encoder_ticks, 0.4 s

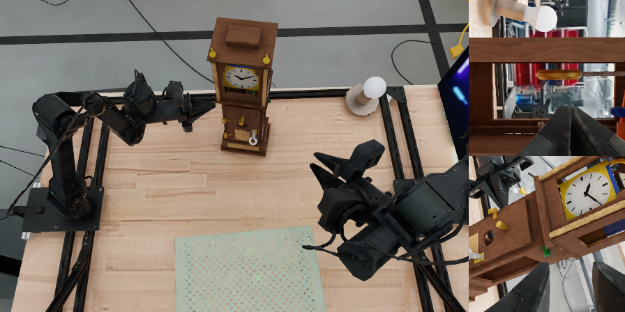R joints 35 89 94 -80 75 15, -22 -133 377, 75 60 -26, 50 -26 83, 20. L joints 49 114 35 80 42 -91, 246 89 160, 12 -99 0, 0 0 100, 0. Camera -287 1 1009, 41 3 -91, -1 -100 -4
2445,3056,3112,1143,2897,2215,20,2604,3349,2449,2956,2527,1016,0

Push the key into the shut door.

2445,3057,3112,1143,2897,2215,20,2557,3374,2515,2913,2476,1020,0
